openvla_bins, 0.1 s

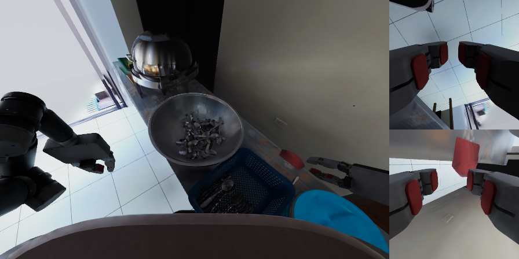R 643 200 735, -46 -13 88, -34 -89 -31, 62. L -414 187 623, -10 58 81, -97 11 -20, 26. Base. Head 0 50. Camera 707, 0 -63 -77

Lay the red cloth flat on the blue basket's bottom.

129 128 128 128 128 128 141 128 128 128 128 128 128 80 128 128 128 128 128
